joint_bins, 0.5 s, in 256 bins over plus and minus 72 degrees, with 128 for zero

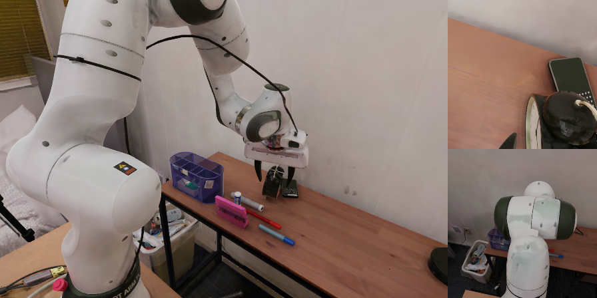R joints 12 24 -14 -128 17 162 11, 574 -38 76, 18 4 -98, 28 -96 1, 86. Camera -136 -374 616, 69 54 -48, 62 -79 0

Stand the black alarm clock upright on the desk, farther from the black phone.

127 130 129 129 129 129 127 255
